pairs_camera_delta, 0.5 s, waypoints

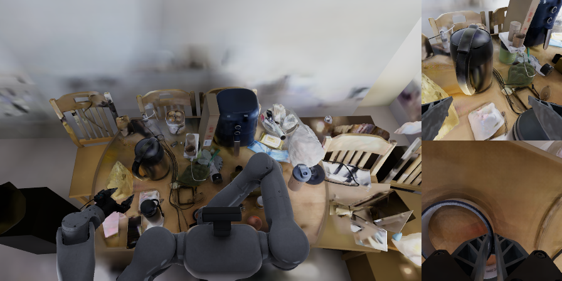R -45 422 1246, -17 41 90, -94 21 -28, 4. L -365 225 1054, 33 -32 89, 93 27 -24, 83. Camera 1300, -2 -55 -83

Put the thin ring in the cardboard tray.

R: position x=+91 y=-105 z=-61 rotation rx=-0.1 ry=+0.1 rz=+0.1 grip=-4
